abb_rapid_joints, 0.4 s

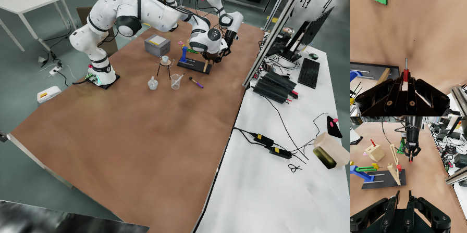R joints 2 47 30 -79 15 133 -80, 679 -109 186, -2 57 -82, 100 4 0, 30. L joints -24 55 1 -70 -37 128 -99, 699 150 73, -3 -47 -88, 98 14 -11, 15. Camera 860 -1147 876, -22 54 -81, 89 46 7
T_ROB_R: MoveAbsJ [1.7,46.8,30.1,-78.6,14.6,133.3,-79.9], vmax, fine, tool0;
T_ROB_R: g_MoveTo 29.9;
T_ROB_L: MoveAbsJ [-23.5,55.4,1.4,-69.8,-36.8,128.0,-98.9], vmax, fine, tool0;
T_ROB_L: g_MoveTo 15.1;

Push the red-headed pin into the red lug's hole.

T_ROB_R: g_MoveTo 29.7;
T_ROB_L: MoveAbsJ [-20.0,53.0,-2.7,-74.5,-48.5,130.5,-108.4], vmax, fine, tool0;
T_ROB_L: g_MoveTo 0.0;
